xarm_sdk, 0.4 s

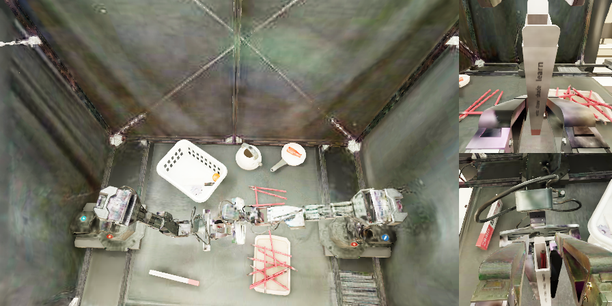R -24 57 243, -4 84 -54, 100 3 -3, 30. L -20 4 141, 5 -100 -4, -100 -5 -1, 16. Camera -224 2 1234, 44 1 -90, 3 -100 0
right.set_servo_cartesian([-23.5, 57.3, 242.9, -177.2, -57.6, 89.2])
right.set_gripper_position(488)
left.set_servo_cartesian([-20.1, 4.2, 141.2, -170.0, -87.4, -97.2])
left.set_gripper_position(255)

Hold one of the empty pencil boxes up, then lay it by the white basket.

right.set_servo_cartesian([-17.2, 28.7, 269.5, -171.6, -56.6, 82.3])
right.set_gripper_position(495)
left.set_servo_cartesian([-20.1, 4.2, 141.2, -170.9, -87.5, -96.2])
left.set_gripper_position(3)
